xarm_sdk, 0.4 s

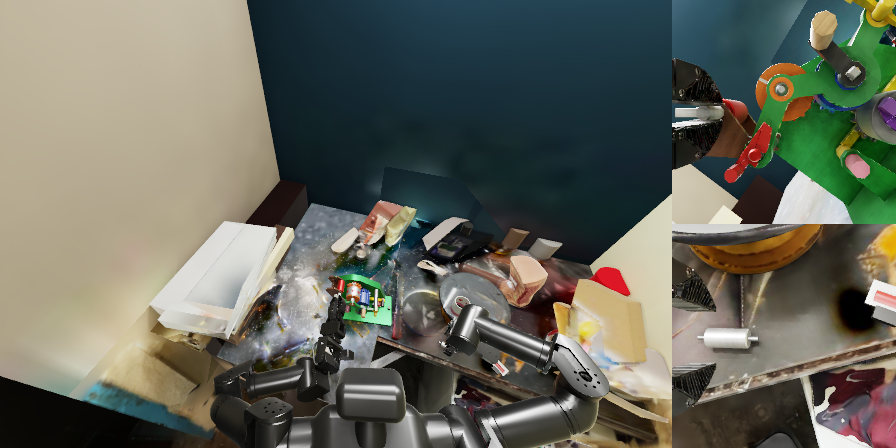R 331 -392 77, 20 -17 -97, -78 57 -26, 47. L 466 62 209, 98 -17 0, 14 81 -57, 13. Camera -75 76 1192, 70 -1 -71, -2 -100 0
right.set_servo_cartesian([330.6, -391.9, 77.0, -164.8, -0.8, -126.7])
right.set_gripper_position(376)
left.set_servo_cartesian([466.4, 61.7, 208.9, -90.3, 55.5, -100.3])
left.set_gripper_position(104)

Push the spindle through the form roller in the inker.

right.set_servo_cartesian([330.3, -391.7, 77.1, -164.8, -0.8, -126.8])
right.set_gripper_position(373)
left.set_servo_cartesian([471.1, 61.5, 208.0, -90.3, 55.6, -100.1])
left.set_gripper_position(0)
